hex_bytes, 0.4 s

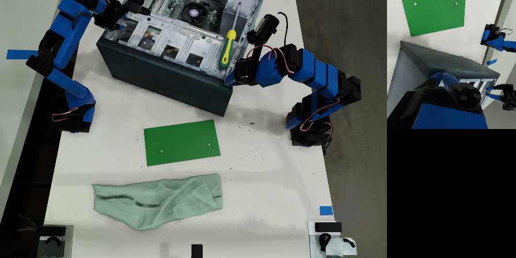R 86 495 297, -64 76 11, -77 -63 -11, 0. L -164 512 486, 26 87 42, -24 48 -84, 16. Camera 678, 3 94 34, 100 -4 0

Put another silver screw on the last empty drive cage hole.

7FA81B7E3800800800C7B82E7E56A787681E800D8F
